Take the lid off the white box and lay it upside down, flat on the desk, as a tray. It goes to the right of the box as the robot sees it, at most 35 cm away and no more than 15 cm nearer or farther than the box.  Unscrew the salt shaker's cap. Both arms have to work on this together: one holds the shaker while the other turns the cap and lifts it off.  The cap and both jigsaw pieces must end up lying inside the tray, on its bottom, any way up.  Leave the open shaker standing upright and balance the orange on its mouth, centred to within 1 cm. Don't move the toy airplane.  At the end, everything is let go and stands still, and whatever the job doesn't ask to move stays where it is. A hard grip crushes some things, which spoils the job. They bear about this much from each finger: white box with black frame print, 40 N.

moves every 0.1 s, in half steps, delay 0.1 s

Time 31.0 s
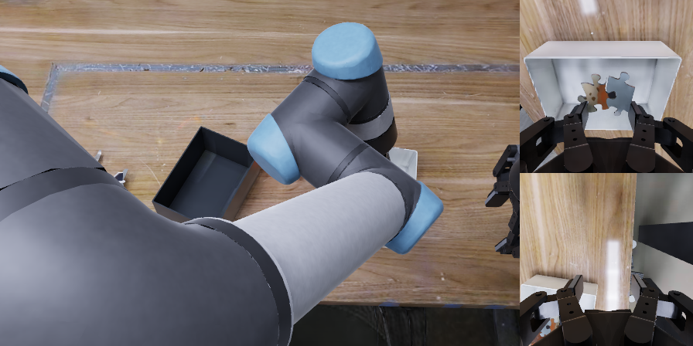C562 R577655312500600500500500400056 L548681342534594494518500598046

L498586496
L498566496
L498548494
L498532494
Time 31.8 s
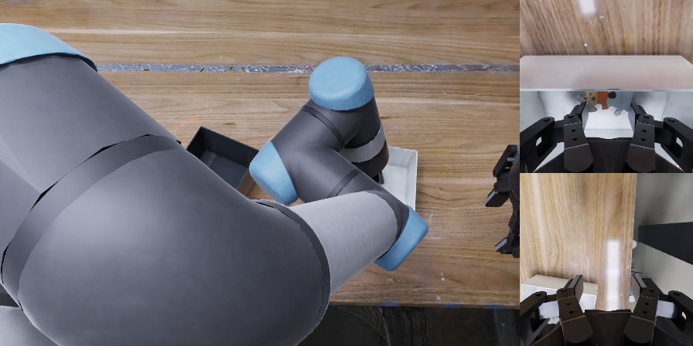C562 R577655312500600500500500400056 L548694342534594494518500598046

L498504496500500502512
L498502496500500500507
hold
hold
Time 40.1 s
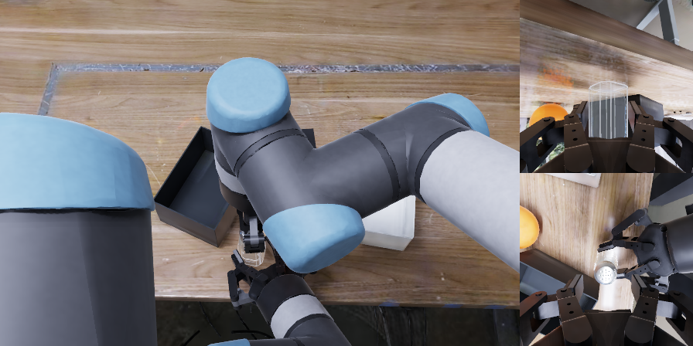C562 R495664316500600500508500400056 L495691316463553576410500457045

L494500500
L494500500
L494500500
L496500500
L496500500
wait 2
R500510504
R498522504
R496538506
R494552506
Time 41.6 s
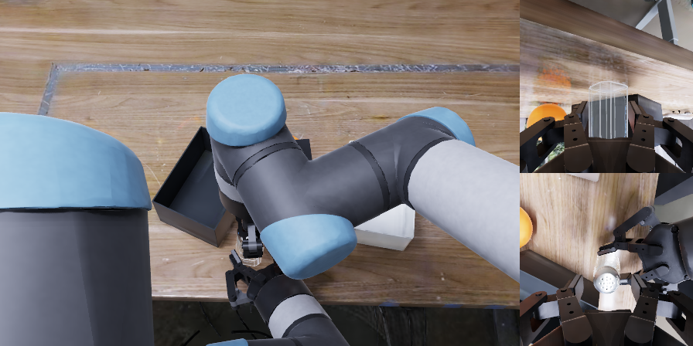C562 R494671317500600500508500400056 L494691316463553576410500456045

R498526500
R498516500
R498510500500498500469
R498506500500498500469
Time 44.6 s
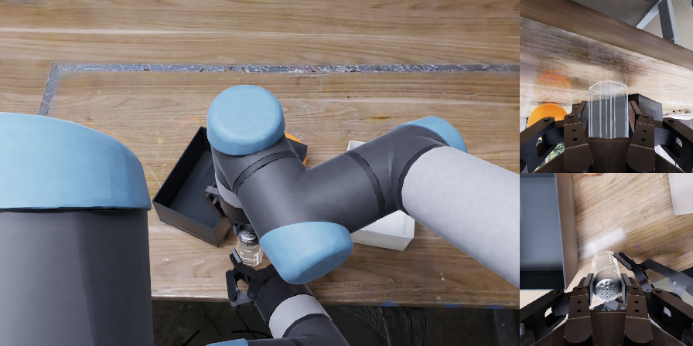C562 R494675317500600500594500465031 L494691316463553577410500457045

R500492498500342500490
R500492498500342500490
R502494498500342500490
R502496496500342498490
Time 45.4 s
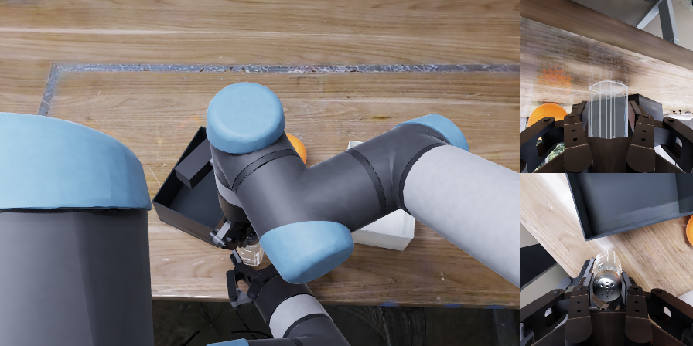C562 R494673317499600500557500582031 L494691316463553576410500457045

R504476500500420498490
R504470500500450498490
R504474502500474500490
R504480502500488500490 L496502500
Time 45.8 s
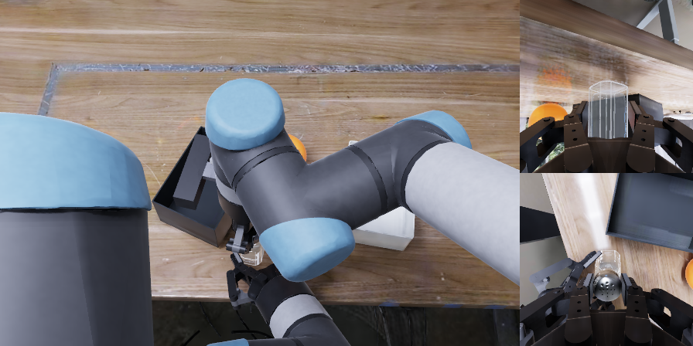C562 R494671316500600500522500598031 L495691316463553577410500457045

R502486502 L496502500
R502490502 L496502500
R502492504 L496502500
R502492504 L496502500
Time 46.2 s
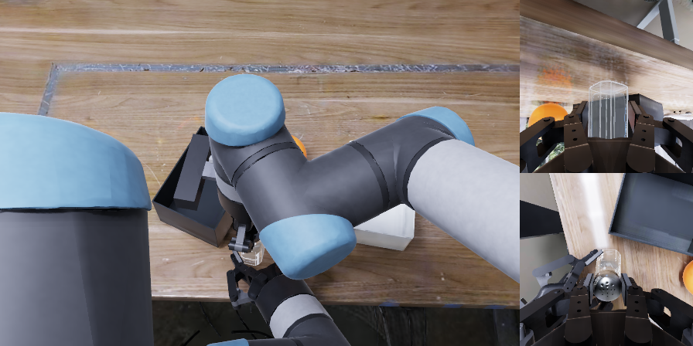C562 R494670316500600499518501598031 L495691316463553577410500457045

R502492504 L496502500
R502492504 L496502500
R502494504 L496502500
R502494504 L496502500
R500494504 L496502500
R500496504 L496502500
R500496504 L496502500
R500496504 L496502500
R500496504 L496502500
R500496504 L496502500
R500496502 L496502500
L496502500
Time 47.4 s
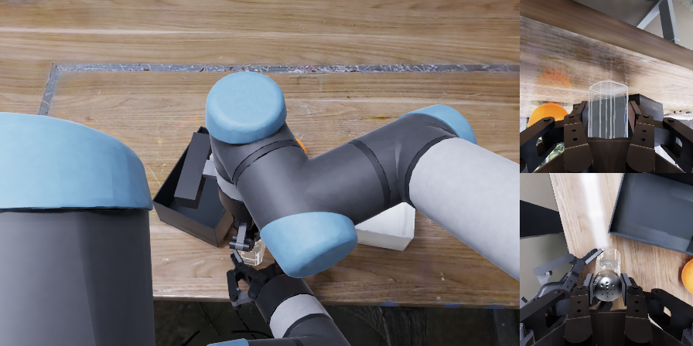C562 R494670316500600499518501598031 L495691316463553577410500457045

L496502500
L496502500
L496502500
L496502500
R514480507 L496502500
R528458511 L496502500
R573444527 L496502500500498500533
R614438541 L496502500500498500533
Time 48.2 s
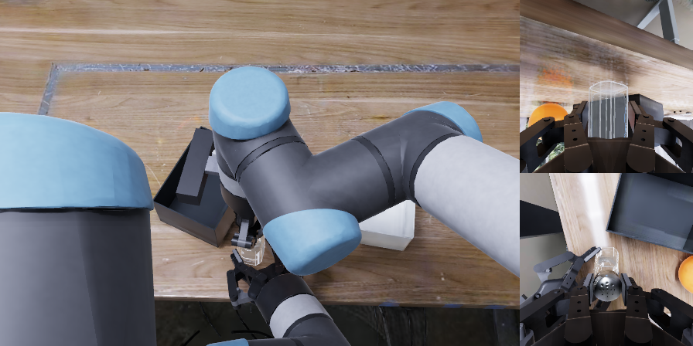C562 R496667317499600500518500598031 L495691316463553577410500457045

R656452557 L496502500500498502533
R683468566 L496502498498500502533
R701484569 L500488494498500502529
R711494571 L502476490500500500514
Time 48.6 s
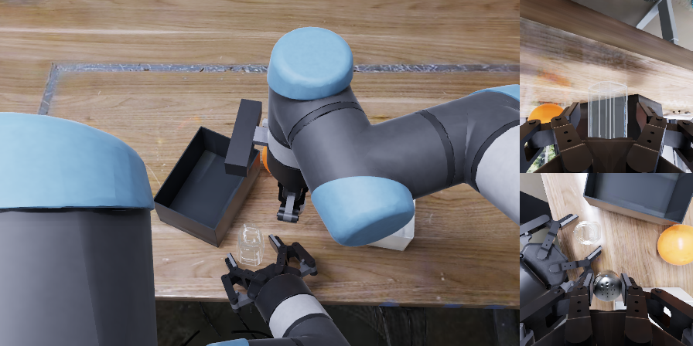C562 R512661324499600500518500598031 L494691316463553576410500456071

R707508567 L509442480
R701520565 L517412471
R676546556 L519384473496506500500
R652568549 L521366477490514502500
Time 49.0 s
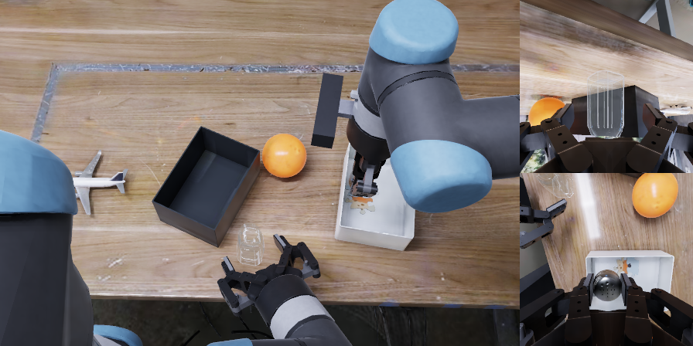C562 R536660333499600500518500598031 L495686314462553576410499456078

R617574535 L514356501478532503507
R585572524 L509352522468548507507
R554556512 L506366546458562508507
R532538505 L502396546464554506507
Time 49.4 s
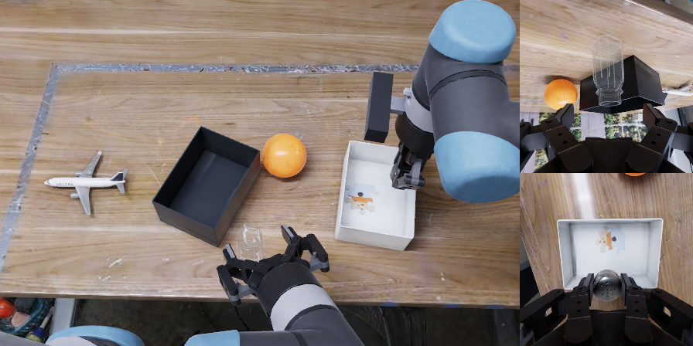C562 R552667338499600501518499598031 L497670314470559575406494466080

R516526501 L503408560460562506500
R508518496 L504430550470550505500
R504514496 L511446567464560506500
R502512494 L518458581458568508500
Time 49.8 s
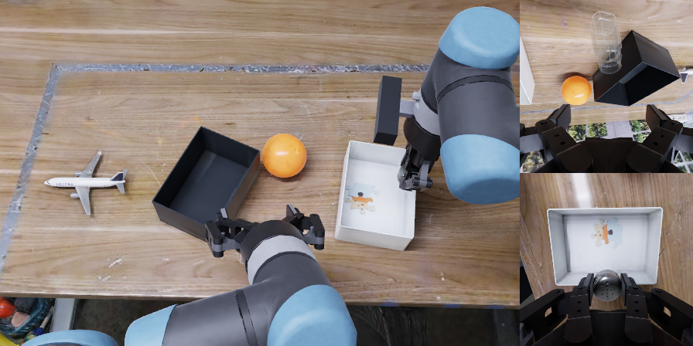C562 R555670339499600501518499598031 L497659320484570570401487490085

R500510494 L526472595452578510500
R500510494 L533482608446586510500
R500510496 L537492616444592510500
R500510496 L539498622442594509500
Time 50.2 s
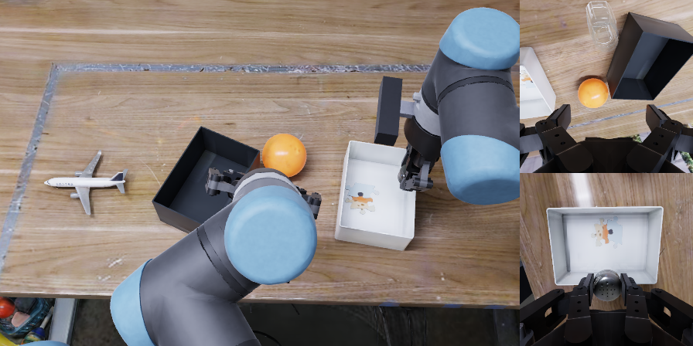C562 R555670339499600501518499598031 L499656329499583556404484523085

R500510496 L537518624446588508500
R500508496 L536534626448582508500
R500508496 L535558622454572506500
R500508496 L533574618460562506500
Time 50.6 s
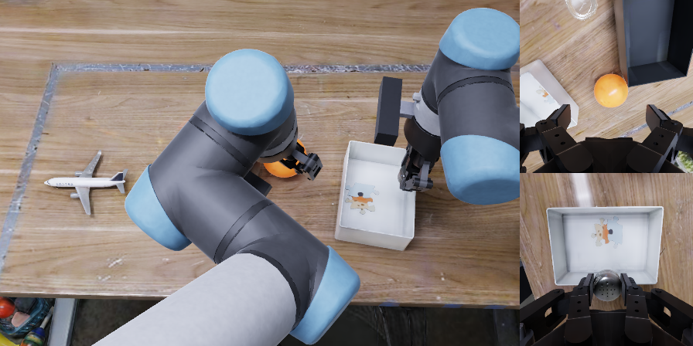C562 R555670339499600501518499598031 L504658344512594532420490559085

R500508496 L526572597468548505500
R500506496 L521564577476536503500
R500506496 L512544551484522501500
R500504496 L507528532492512502500
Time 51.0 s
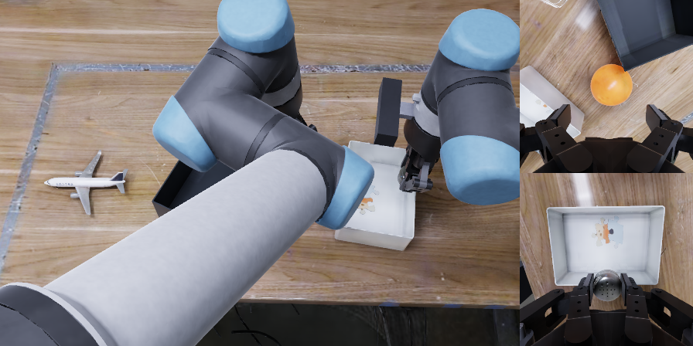C562 R555671339499600500518500598031 L507666356515598515435498576085

L503514518496506500500
L502506510
L502502506
hold
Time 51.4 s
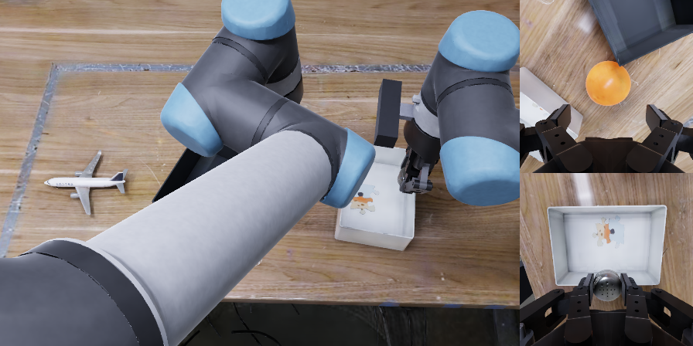C562 R555671339499600500518500598031 L508669358515598512438500579085

hold
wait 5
R498512502 L498512498
R498522502 L498526498
R496554502 L500560500
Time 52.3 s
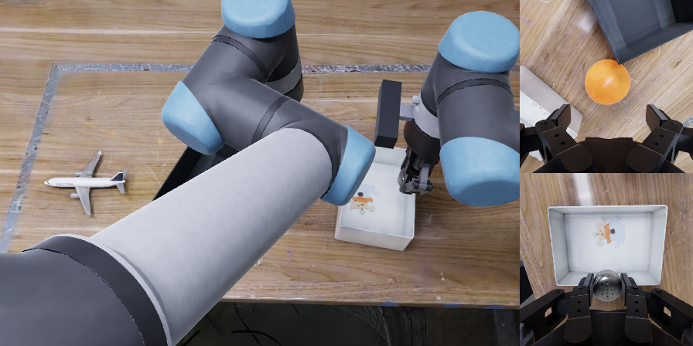C562 R555672339499600500518500598031 L508669359515598512438500579085

R492584502 L498592500
R492604502 L498612500
R490614502 L498624500
R492602500 L498614498
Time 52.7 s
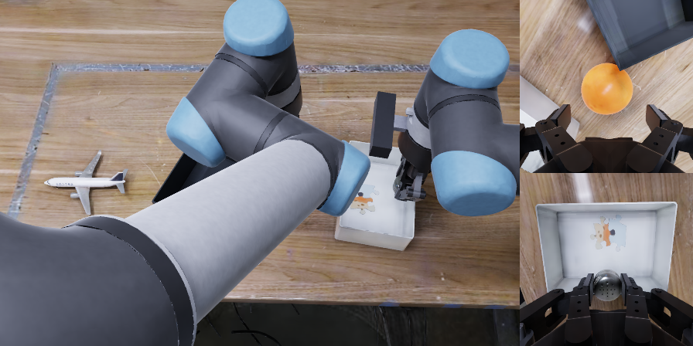C562 R555680339499600500518500598031 L508678359515598512438500579085

R492588500 L498602498
R494566500 L498578498
R494548500 L498558498
R496530500 L498538496
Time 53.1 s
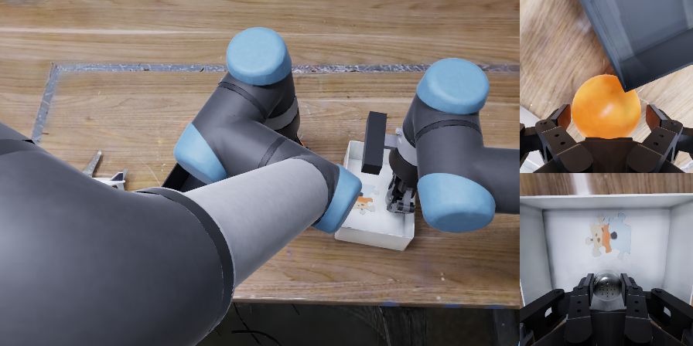C562 R554691339499600500518500598031 L508690360515598512438500579085

R496518500 L498522496
R496510500500498500514 L498514496500500502479
R496506498500498500513 L498508496500500502479
R496504498500498500513 L498506496500500502479
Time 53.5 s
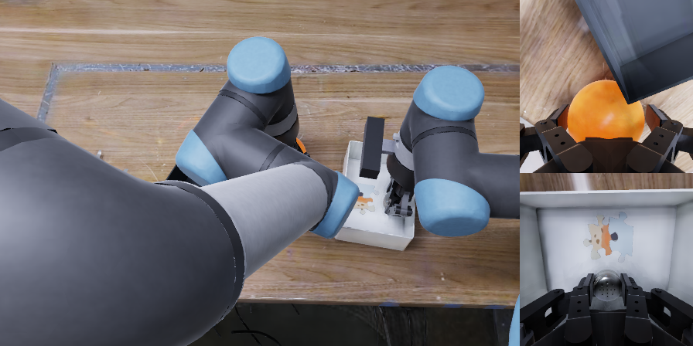C562 R554693339499600500518500598031 L508693360515598512438500579085

R496502498500500500513 L498504496
R496502500500500500509 L500504496500500500489
R496500500 L500504496498500500492
L498504496498500500492
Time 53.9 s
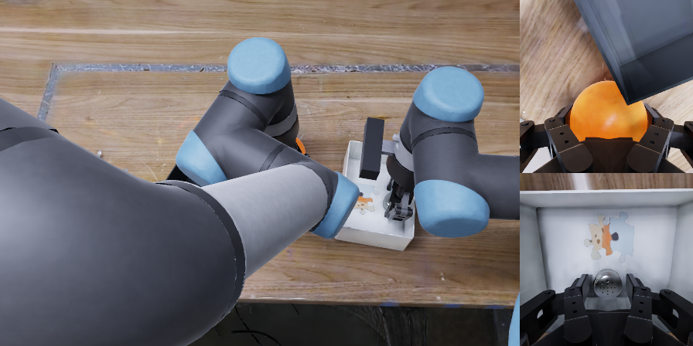C562 R554694339499600500518500598044 L508693360515598512438500579071

L498504496498500500493
L498504496
L498504496
L498504496
L498504496
L498504496
L498504496
R500488500 L500492496
R500474500 L500480498
R502436502 L500446498
R502400502 L502414500
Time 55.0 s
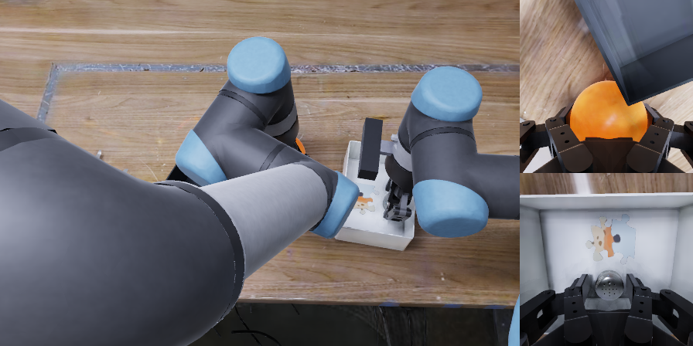C562 R553693339499600499518501598044 L508693359515598511438500579071

R502368504 L504382502
R502344504 L506360502
R502346502 L499356484
R502352502 L492358466
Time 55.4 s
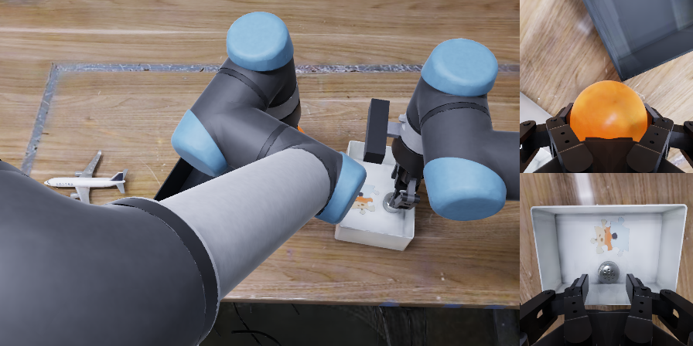C562 R553680339499600499518501598044 L508681359514598511438500579071

R502380500 L479376427
R502406502 L467396396
R502438502 L458426368
R502460502 L451452352
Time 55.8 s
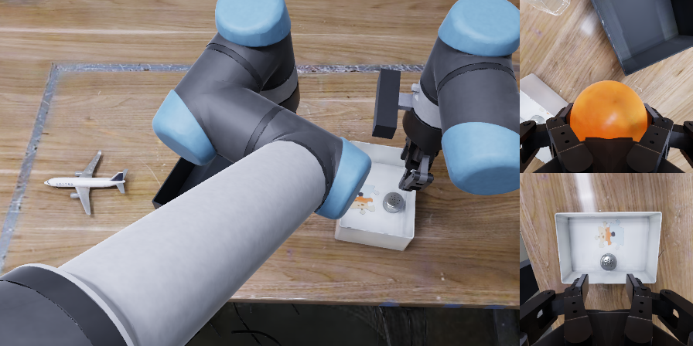C562 R553665339499600499518501598044 L506667352515598511438501579071

R502476502 L453474352
R502486502 L454490356
R502490502 L463498382
R502492502 L470502407
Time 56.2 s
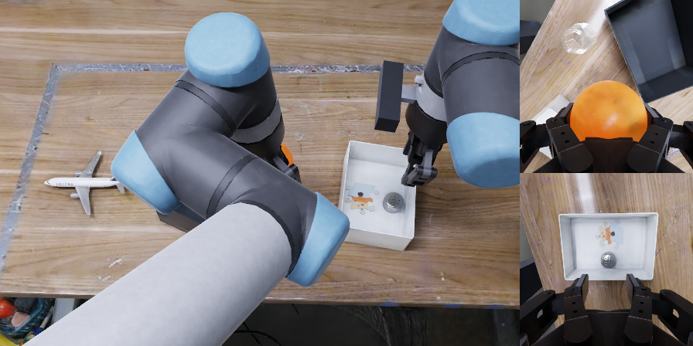C562 R553662339499600499518501598044 L500662335515598511438501579071

R502492502 L481502439
R502492502 L488500463
R502492502 L495500480
R502494502 L498498490
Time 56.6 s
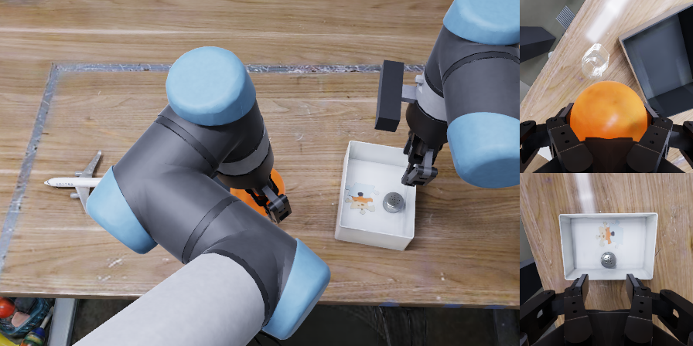C562 R553662339499600499518501598044 L497663327515598511438501579071

R502496502 L500498494
hold
hold
hold
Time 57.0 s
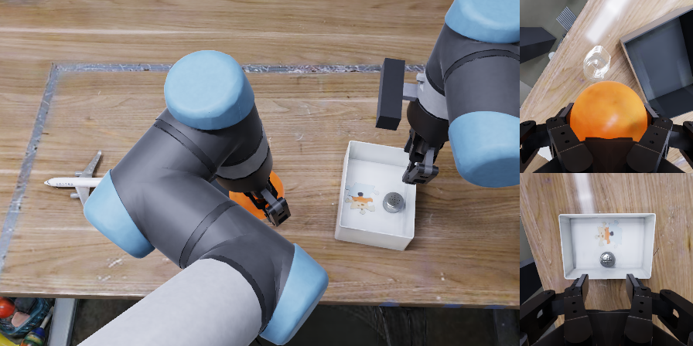C562 R554661339499600500518500598044 L497663326515598511438501579071

hold
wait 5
L496502496
L494502490
L489504473
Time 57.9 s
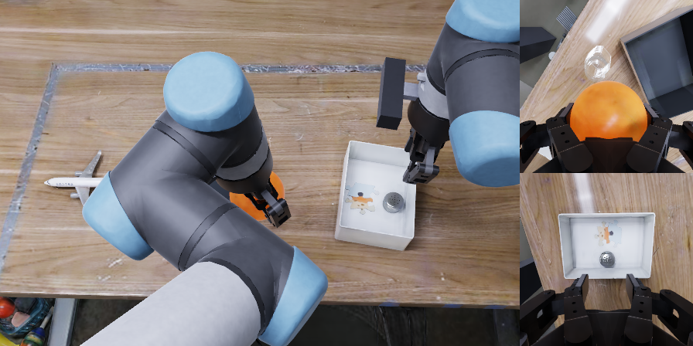C562 R554661339499600500518500598044 L497663325515598511438500579071

L484506459
L482512453
L482518453
L488526465
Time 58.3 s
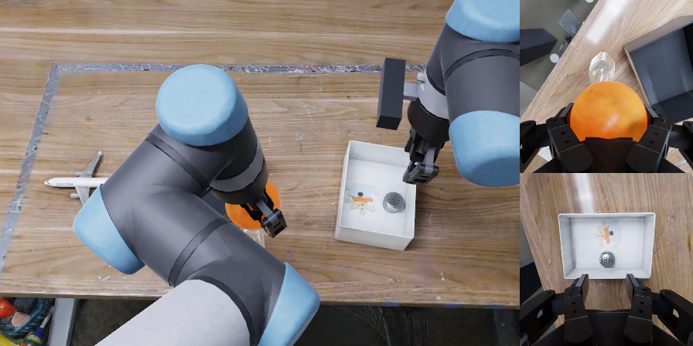C562 R554661339499600500518500598044 L496663321515598511438500579071

L491532476
L495532486
L496532492
L498526496
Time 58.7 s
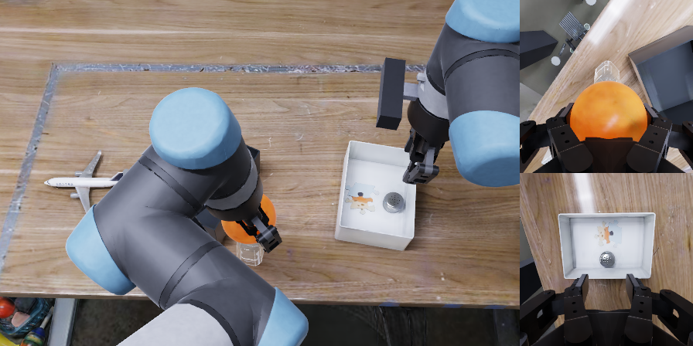C562 R554661339499600500518500598044 L494666318515598512438500579071

L500522498
L500516500
L500512500
L500508500
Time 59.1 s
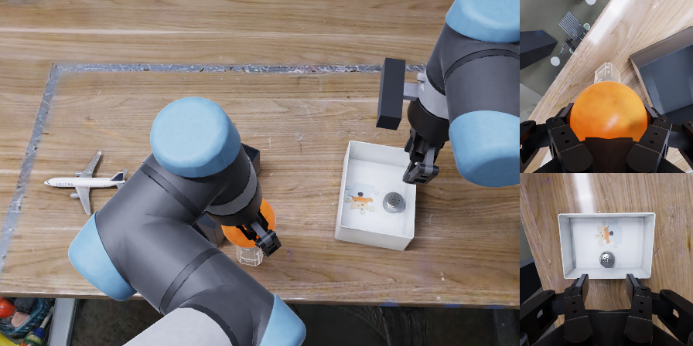C562 R554661339499600500518500598044 L494669318515598512438500579071

L500506500
L498506500500500502514
L498506498500500502514
L498504498500500502514
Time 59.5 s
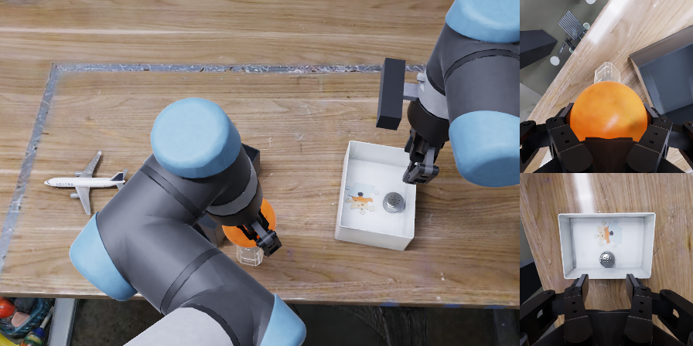C562 R554661339499600500518500598044 L495669318516598512438500579071

L498504498498500502514
L498504498498500502510
L498504498
hold
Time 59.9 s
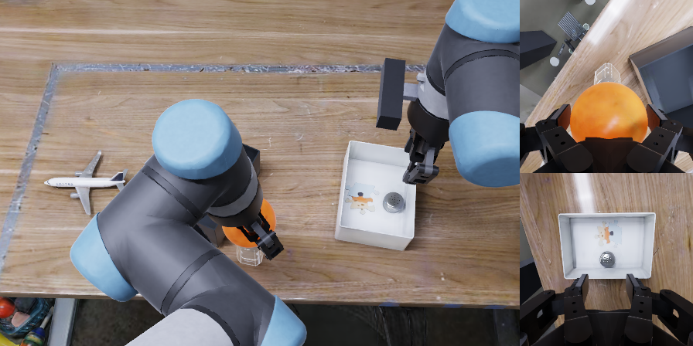C562 R554661339499600500518500598044 L494669318515598512438500579085

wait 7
L500492502
L500486500
L496472498
L494458496
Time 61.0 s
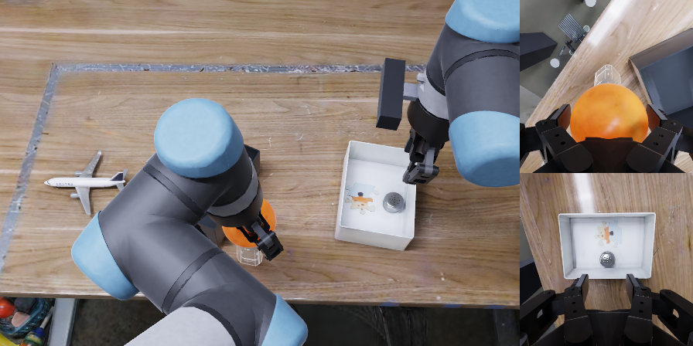C562 R554661339499600500518500598044 L494669317514598511438500579085

L490442494
L486432491
L475420483
L465412474
